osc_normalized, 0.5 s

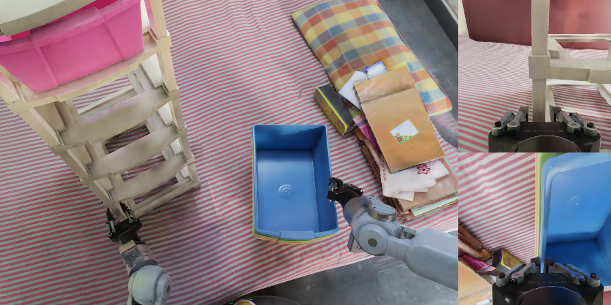R 424 -312 194, 69 -4 -72, 19 97 13, 8. L 484 317 132, 88 34 -35, 36 -93 -1, 33. Camera 106 45 1241, 40 -7 -91, -19 -98 0

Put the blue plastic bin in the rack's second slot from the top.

[0.002, 0.006, 0.420, -0.001, -0.019, -0.002, 1.00, 0.000, 0.000, 0.000, 0.000, 0.000, 0.000, 0.34]
